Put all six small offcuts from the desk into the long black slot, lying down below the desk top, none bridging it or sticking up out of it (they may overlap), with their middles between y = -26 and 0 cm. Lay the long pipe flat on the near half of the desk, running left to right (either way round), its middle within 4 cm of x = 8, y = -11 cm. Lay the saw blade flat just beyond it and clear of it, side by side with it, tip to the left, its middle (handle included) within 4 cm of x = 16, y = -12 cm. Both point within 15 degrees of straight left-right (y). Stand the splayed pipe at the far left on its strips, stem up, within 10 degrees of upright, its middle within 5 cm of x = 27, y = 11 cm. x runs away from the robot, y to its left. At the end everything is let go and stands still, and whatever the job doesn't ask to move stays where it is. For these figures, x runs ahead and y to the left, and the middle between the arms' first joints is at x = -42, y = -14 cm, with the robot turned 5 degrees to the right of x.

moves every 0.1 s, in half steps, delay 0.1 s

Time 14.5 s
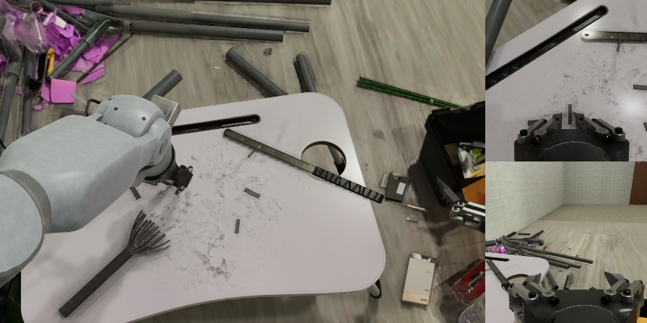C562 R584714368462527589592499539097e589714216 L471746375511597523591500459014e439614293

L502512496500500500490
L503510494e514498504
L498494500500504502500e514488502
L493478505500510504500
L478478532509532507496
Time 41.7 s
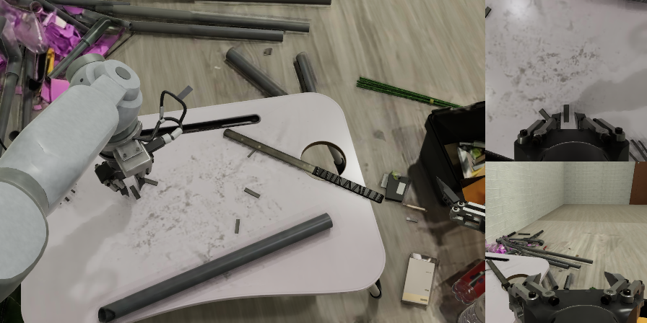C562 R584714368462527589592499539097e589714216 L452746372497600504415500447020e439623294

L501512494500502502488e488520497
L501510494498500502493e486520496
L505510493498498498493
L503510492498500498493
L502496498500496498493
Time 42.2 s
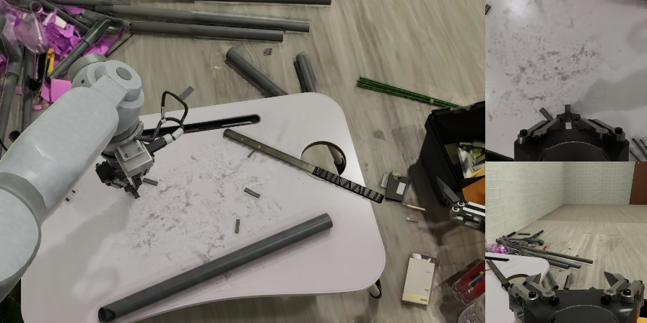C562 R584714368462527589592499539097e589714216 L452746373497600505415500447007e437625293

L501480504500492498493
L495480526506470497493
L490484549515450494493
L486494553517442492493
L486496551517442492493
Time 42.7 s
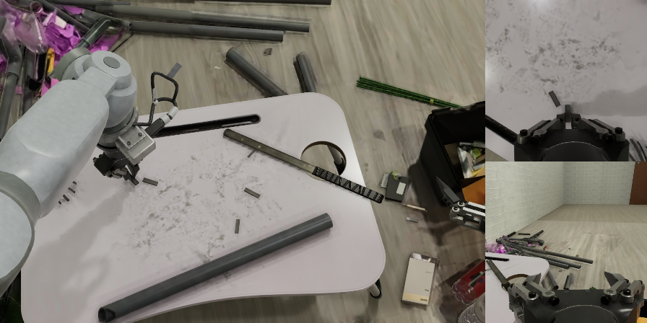C562 R584714368462527589592499539097e589714216 L451743379498599511432507427007e436626293

L488496551517444492493
L488496549517444492493
L488498547517442492493
L491500543517442492493
L492508545517444492493
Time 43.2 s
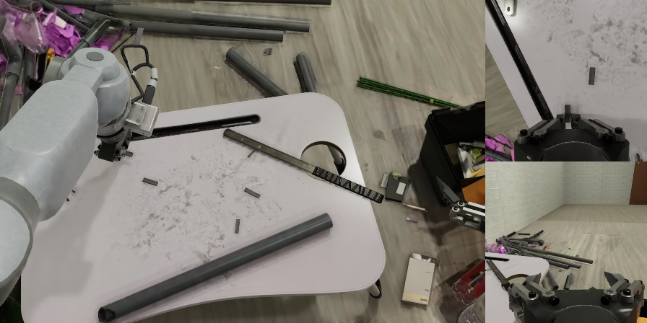C562 R584714368462527589592499539097e589714216 L447742392495597525479523405007e436630293

L494514548515446492493
L496516536511460493493
L495512524509474495493
L495506511504488499493
L501502504
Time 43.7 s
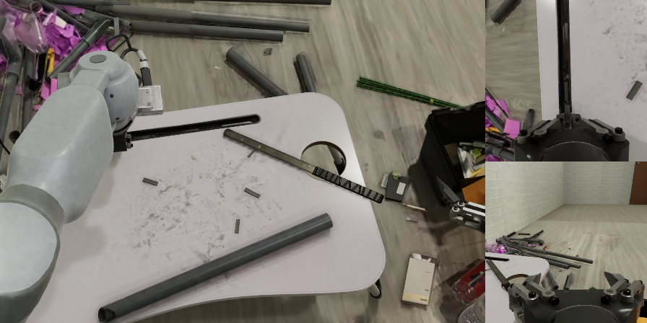C562 R584714368462527589592499539097e589714216 L445745400490594532514533407007e440638294

L506498503
hold
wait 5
L500502500500500500514
L502504502500500500506
L502502500500500500508
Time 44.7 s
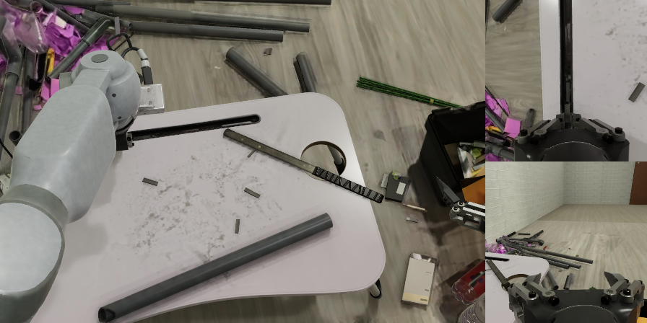C562 R584714368462527589592499539097e589714216 L445745400489594532515534407011e441638294

hold
L506486487496506500500
L509472475492510499500
L522468448478530499500
L536476420466548498500
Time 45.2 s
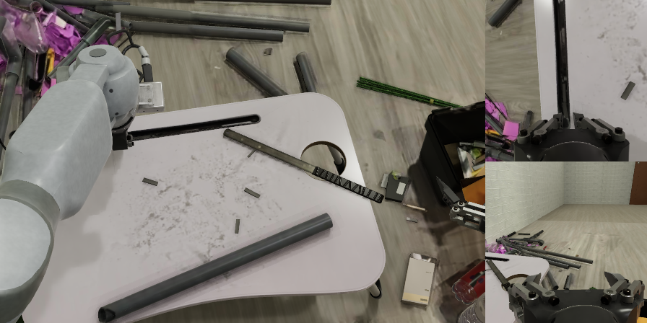C562 R584714368462527589592499539097e589714216 L447742397492596528509528405016e440635294

L534484420464552498500
L527490429464550500500
L518500450476536501500
L512508465486520500500
L501510478492508501500
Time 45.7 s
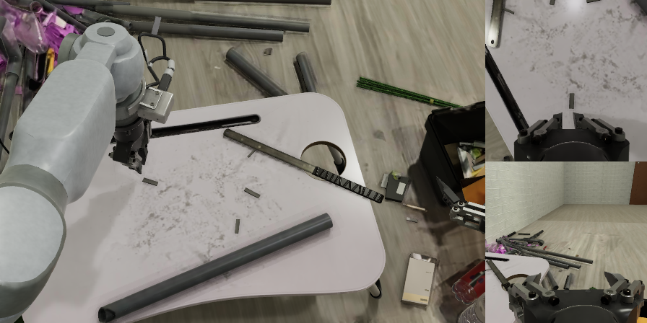C562 R584714368462527589592499539097e589714216 L456739379500600502471502404016e443631295

L499506492
hold
hold
hold
hold
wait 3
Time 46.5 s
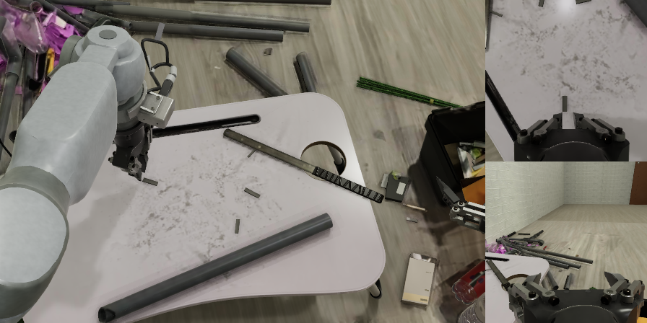C562 R584714368462527589592499539097e589714216 L456740377500600499469499405016e443632295

hold
L510514497
L521528494500502500500
L521530493
L513524496
L502514500
L500512500
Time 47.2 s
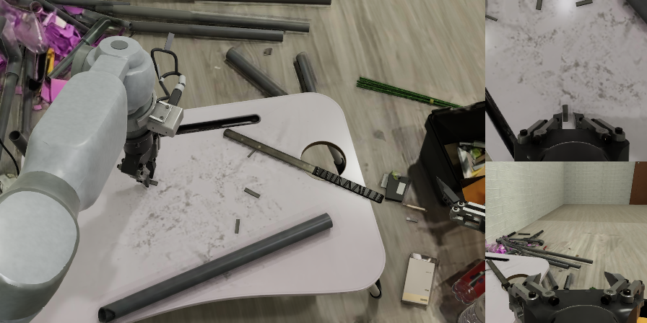C562 R584714368462527589592499539097e589714216 L459745377500600499468499405016e445634295

L502510500
L502510500
L502510498500500500483
L502512496500500500483
L500512496498500500491
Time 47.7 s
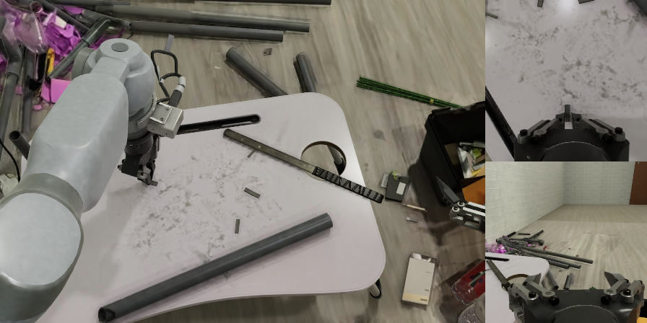C562 R584714368462527589592499539097e589714216 L459746377500600500468500405009e445635295

L500512496498500500493
L501512494500500500493
L503510492500500500493
L503494504502496500493
L504478515504492499493
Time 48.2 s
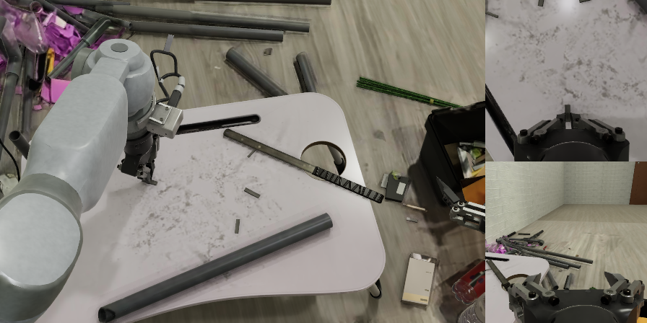C562 R584714368462527589592499539097e589714216 L458746378500600501468501405007e445635295

L509476558521470496493
L514482596535452496493
L517498591537450496493
L518506581535450496493
L514516554525464495493
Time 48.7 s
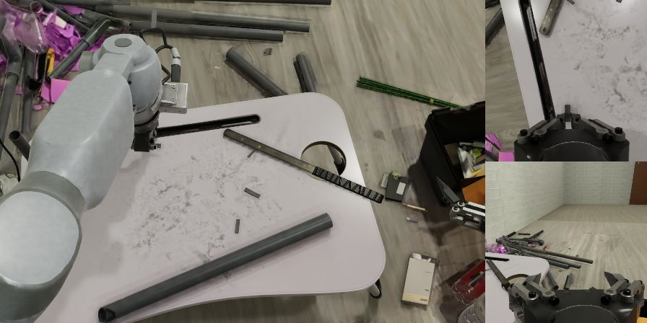C562 R584714368462527589592499539097e589714216 L459742396497597524501524403007e446635295

L514524536517478496493
L506516519506488499493
L505506507
L504498502
hold
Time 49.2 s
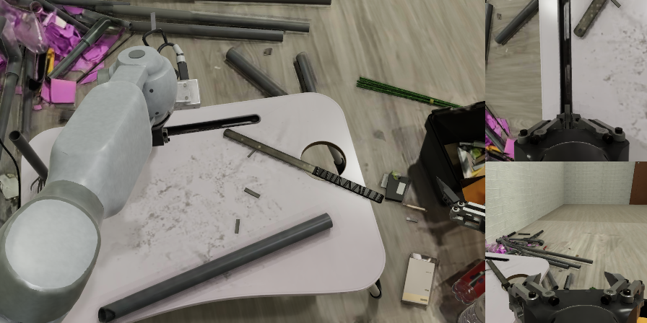C562 R584714368462527589592499539097e589714216 L461745403494594533515533407007e449640296

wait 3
L502502500500500498514
L502504502500500498506
L500504502500500500508
L502504498
L511488489500496498500
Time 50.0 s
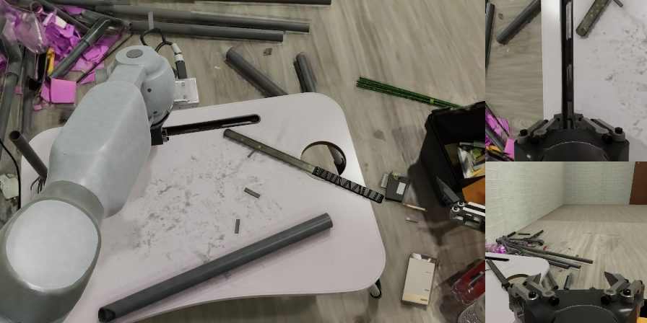C562 R584714368462527589592499539097e589714216 L461745403495594533516534407015e448640295

L519472478499492494500
L556474452496474481508
L589484430495458471508
L611494413494456465512
L611490413494456465508e488414499
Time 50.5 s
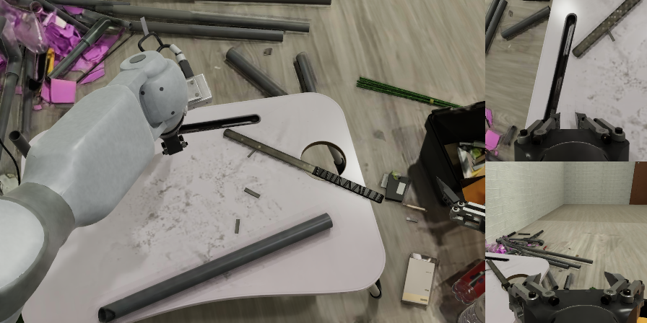C562 R584714368462527589592499539097e589714216 L472741393501595531543528414024e439633293

L591490414493452471512e510396503
L586496406492444469508e495426495
L589504400490444469509e479460489
L585508400490446469506e473484489
L568512426493468479500
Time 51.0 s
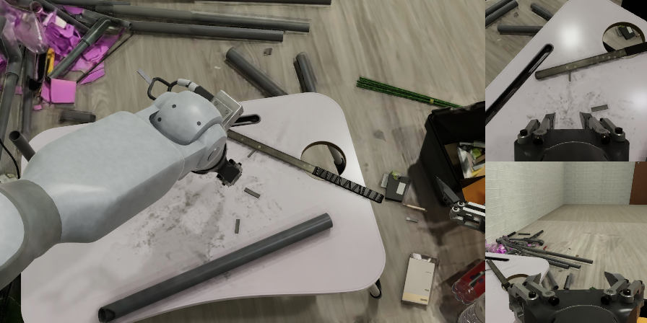C562 R584714368462527589592499539097e589714216 L494738376515594531580507440039e436620292

L548510453497484488500
L523506481499492494500
L507506491e510490503
Le512486503
L498500504
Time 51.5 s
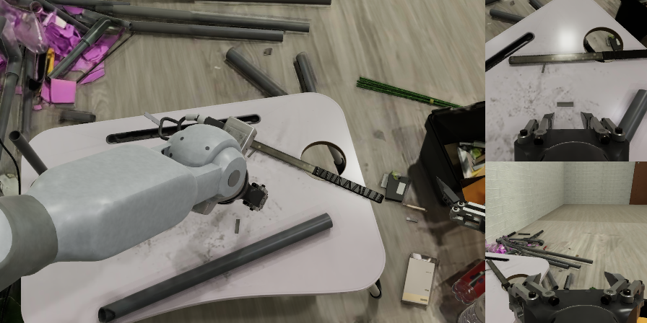C562 R584714368462527589592499539097e589714216 L502740367519593530587498450041e434620291

hold
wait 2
L504512513
L511524524500502500500
L510526517
L499522510e527500509
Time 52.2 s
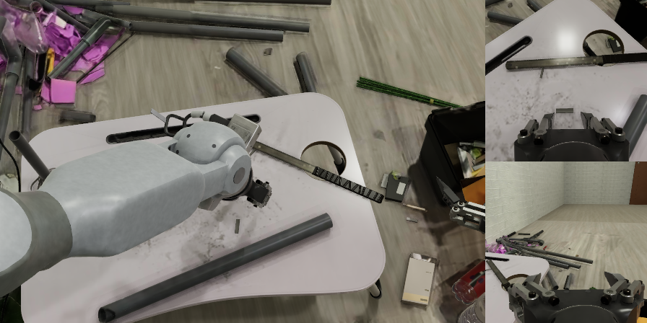C562 R584714368462527589592499539097e589714216 L504743370520593530586498449041e437621293

L497516506e521492507
L498512504
L496510503
L500512500
L498512498500500502471
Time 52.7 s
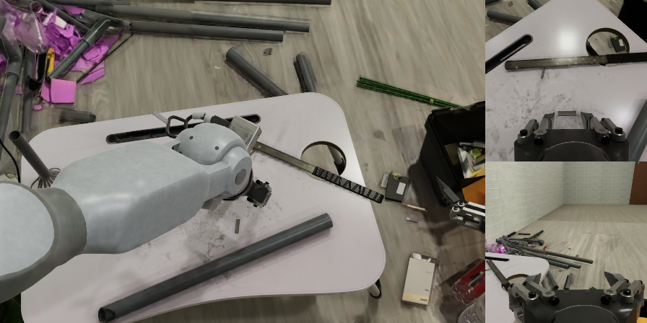C562 R584714368462527589592499539097e589714216 L504745372519593531586499449041e440621294

L499512494500500502471
L501512492498502500479
L501512490498502500485e510496503
L499512490498500502485e510494503
L497512490498500502485
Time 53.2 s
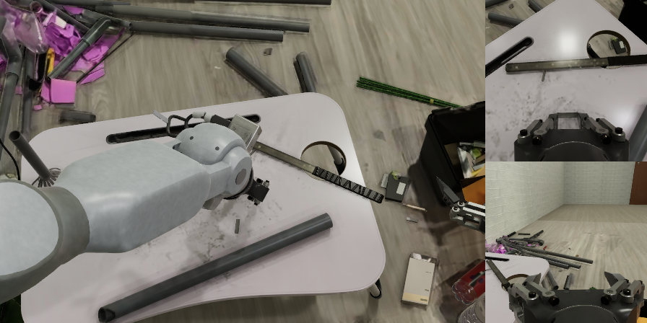C562 R584714368462527589592499539097e589714216 L504745373519593532586499449028e441621294

L492494499498496500490
L487476508498492500490
L455476551504472500490
L435482591510452499490
L419494605512444497490
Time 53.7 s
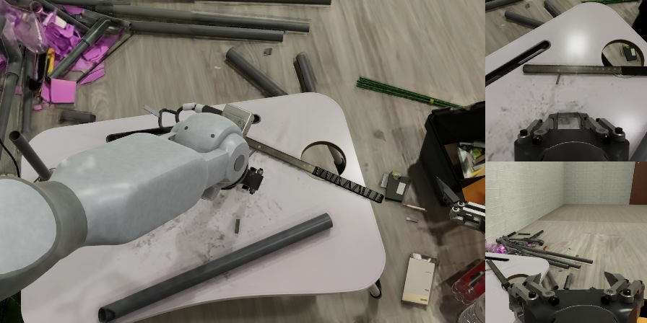C562 R584714368462527589592499539097e589714216 L498742378514593535593500462028e442621294

L421494605514442498490
L428498598512444497490
L433506590512448497490
L447512568508464499490
L464516546506476499490
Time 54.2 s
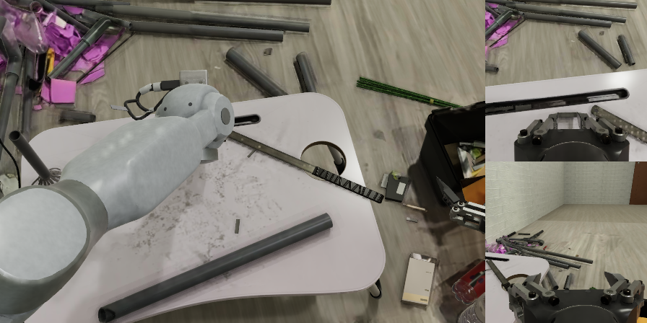C562 R584714368462527589592499539097e589714216 L480743401496588547600500508028e446631296

L483508524504488499490
L493504509
hold
hold
hold
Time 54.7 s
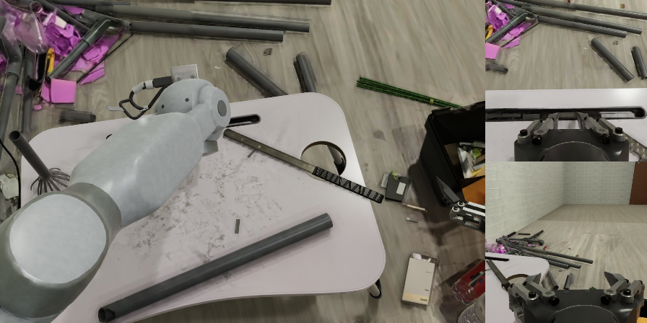C562 R584714368462527589592499539097e589714216 L476745405493587548599499516028e450636296

hold
R485496504491504511495 L502500500500500500514
R471492509483506520495 L502502500500500500506
R444480515474510535487e492504531 L502500500500500500507
R431482518464514546489e682446510
R421490517462510548484e725424525 L497482490e472496495
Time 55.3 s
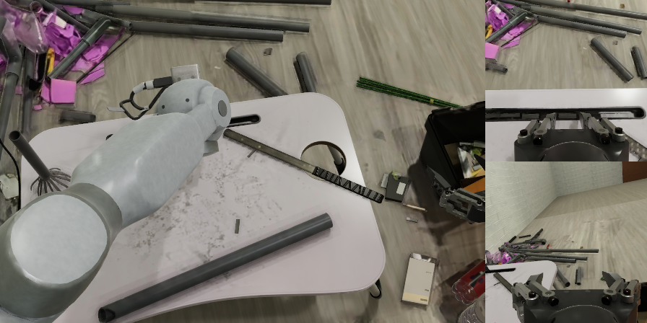C562 R578712371463531587592523531088e591713220 L477745406493587548599499516035e448635296

R422518511448512550489e716412549 L493464479498502498500e451480490
R409544505443494525485e714386595 L479452445497502492500
R403556502444474495490e717350639 L464450413495504491500
R417570500452456464485e706306676 L459454394493504491500
R447572502467448444490e661278687 L469456391493506489500
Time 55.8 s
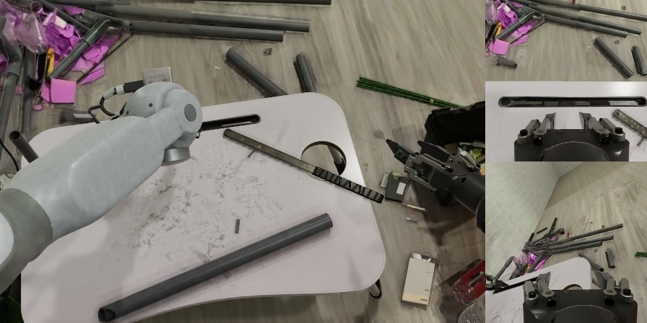C562 R558710375451544575584547528067e625696235 L469735394496588547599496516036e430627290

R477574505477450439486e588290672 L467456391495506489500
R473578503477448441490e531294671 L459456392495504489500
R473582503477446439486e490280682 L459456392495504489500
R479588506476440435490e444260695 L459456392495506491500
R491590509475434426486e392228706 L461458394495506491500
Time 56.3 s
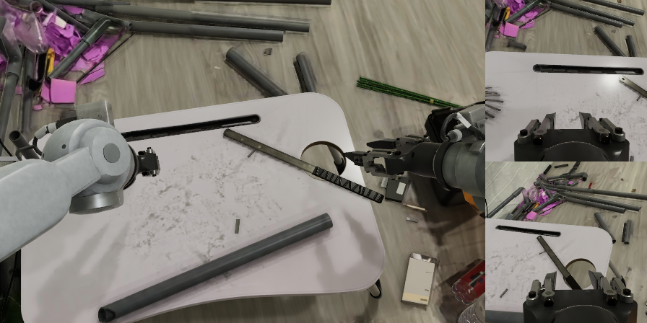C562 R543719376447569549581525553048e641659271 L457723369506590544598487514036e405615271

R504590517474428416490e337224710 L462458397493504489500
R514594530477424409492e280238705 L471470424495504493500
R526594548480422403500e229270689 L484480450497502496500
R551570563489434410500e238312645 L497492471
R559538574497448423500e268360599 L497498488
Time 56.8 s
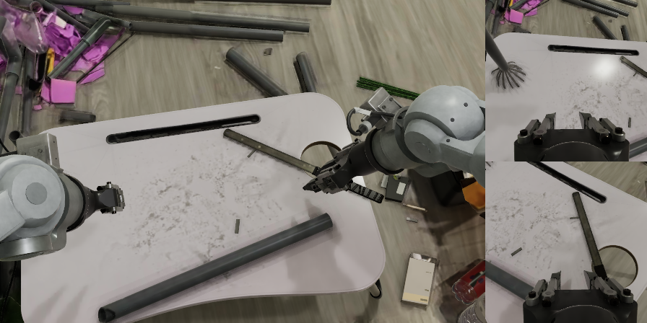C562 R528737371458589514558515580035e620632300 L449714352512590541597481513036e392611253

R550504567504472450500e351418548 L501502494
R522496535504492480500 L499504496
R510508499 L499504496
R504504500 L499502496
L500502496
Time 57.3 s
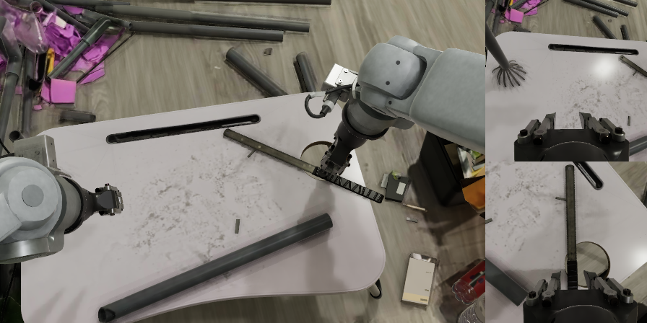C562 R535740379481598509546500589035e594616311 L449714351512590541597481513036e391611252

L499502496
L499502496
L499502496
L500502496
L500502496
L500502496
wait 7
R496512503
R489526505
R490526503
R492518501e467492506
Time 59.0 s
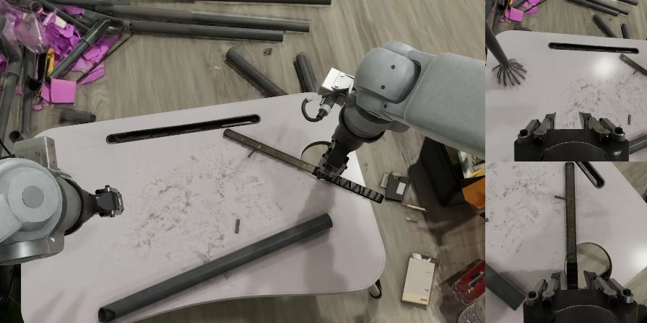C562 R534743380482598509546500589035e592618312 L449714350512591540597481513036e391611252

R496510503e465480504
R506508503
R506508501
R500506502
R500506500e478490501
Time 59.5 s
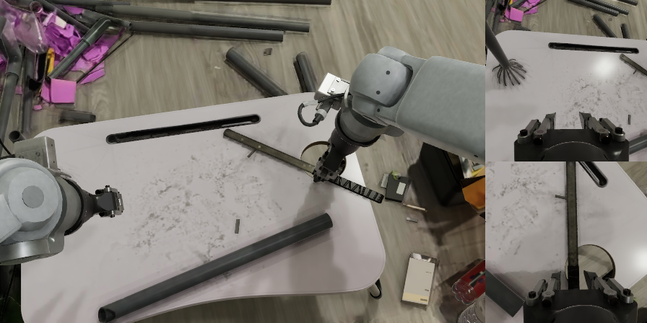C562 R534746380482598509546500589035e587617313 L449714350512591540597481513036e391611252

R500506500e474486501
R506508499500498496472
R506510497500498498472
R506510497500500498480
R504508497498500500490
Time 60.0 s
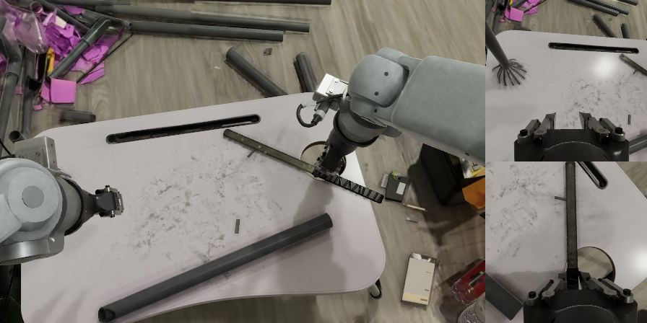C562 R533746381481598510545500589017e583616313 L449714350512591540597481513036e391611252

R505508495498500500490e486494500
R505508495498500498490e488494501
R499490492500496496490
R491472489498492498490
R449474476498472500490
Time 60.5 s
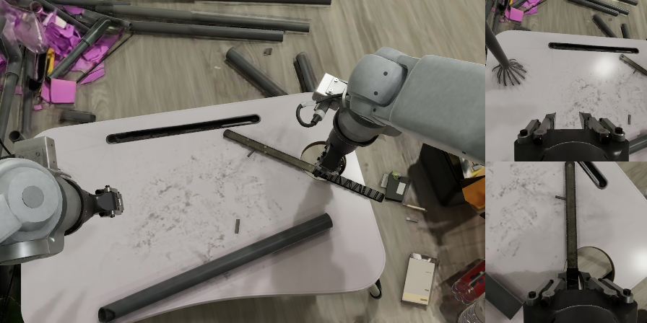C562 R533745380482598509544500590017e581614313 L449714350512591540597481513036e391611252

R415484467500454500490
R391494454500444500490
R394492459500444500490
R396492461500444500490e451522502
R398496461500442500490e457534503
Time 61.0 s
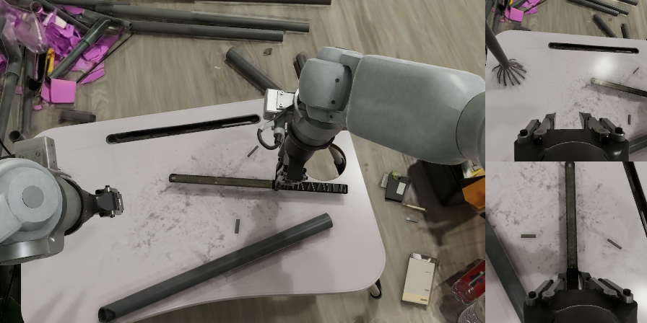C562 R512742372480598500503500600018e569613313 L449714350512591540597481513036e391611252

R394498461498448504490
R399498468500454502490
R428504477502468500490e466538500
R448508484500480502490e488540503
R471502490498492504490
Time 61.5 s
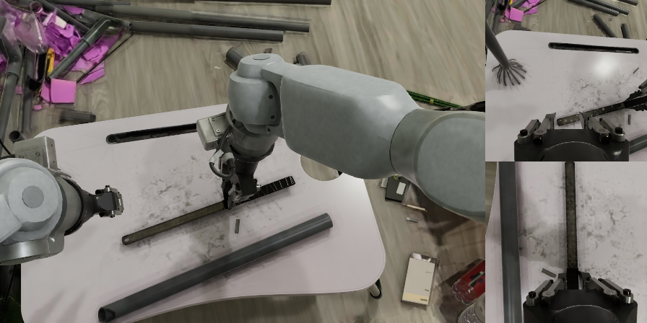C562 R492744363482598493464500593018e558620313 L449714350512591540597481513036e391611252

R488496501
R496496501
R498496502
hold
hold
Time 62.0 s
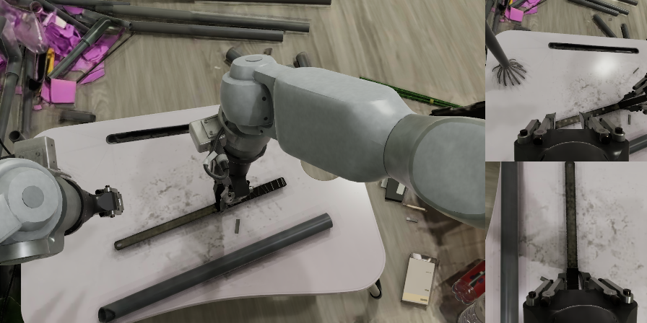C562 R490744363481598492462500592018e558624313 L449714350512591540597481513036e391611252

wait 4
R500506500
R500514500
R500518498
R498516498e518526504
R498508500500502500514e520526504
R494502497498504504506
R498502498500500502511
